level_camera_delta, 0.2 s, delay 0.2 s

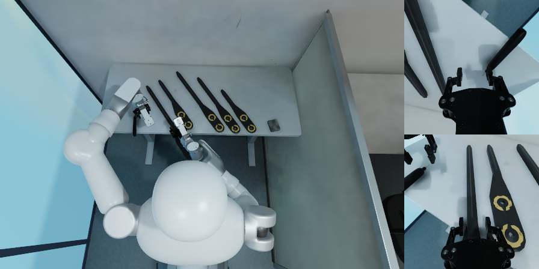R -130 1170 518, -45 50 73, 85 0 53, 43. L -304 1111 574, -4 100 7, -84 0 -54, 46. Camera 1202, 2 93 38, 100 -2 0

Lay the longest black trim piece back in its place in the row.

R486520518501498501467 L500500500500500500501
